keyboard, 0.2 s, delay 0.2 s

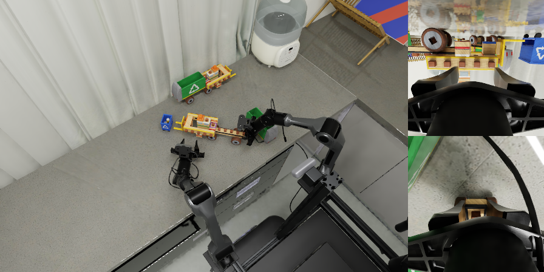R 212 1243 773, -38 92 9, -22 0 -98, 31. L -69 1228 718, 20 13 97, -98 4 20, 58. Camera 1302, 0 85 52, 100 0 0

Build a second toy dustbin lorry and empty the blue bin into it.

R> x31 L> a4 f3 w4 i1
